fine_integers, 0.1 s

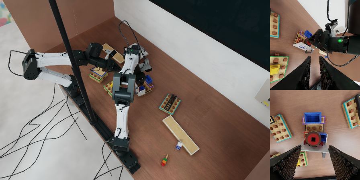R 347 10 138, 24 -2 -97, -19 -98 -2, 71. L 266 98 211, 65 -60 -47, 0 -61 79, 24. Camera -168 -549 1070, 38 44 -81, 76 -65 0
34726,969,13772,31028,-2985,3749,7077,26649,9849,21116,21217,3801,7770,2379

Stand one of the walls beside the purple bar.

34660,-2550,13143,30929,-5360,3055,7162,26670,9940,21685,21151,3881,7837,2406
